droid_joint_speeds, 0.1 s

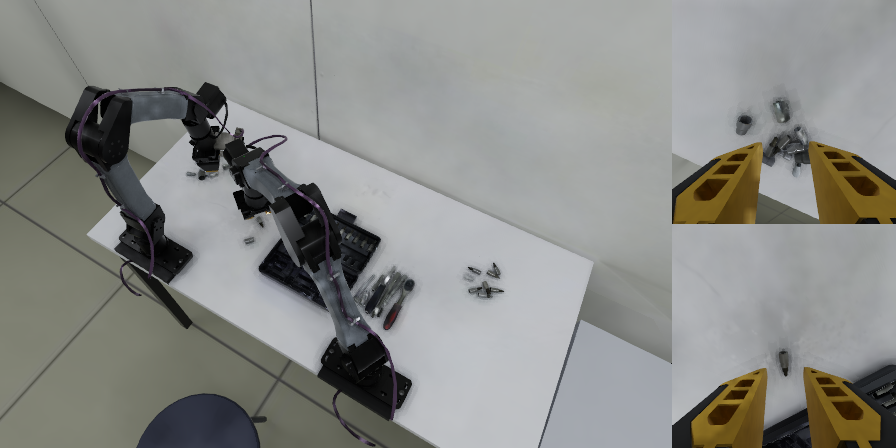R joints 64 132 109 -56 0 11, 211 131 45, 7 16 -98, 80 -60 -4, 32. L joints 5 92 54 -46 0 63, 288 334 52, 12 1 -99, -84 -53 -11, 41. Camera -239 -376 1035, 45 27 -85, 51 -86 0

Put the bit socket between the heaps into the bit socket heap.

[0.06, 0.05, 0.05, 0.03, 0.04, -0.43, 0.66, -0.04, 0.04, -0.01, 0.03, 0.00, -0.04, 0.56]
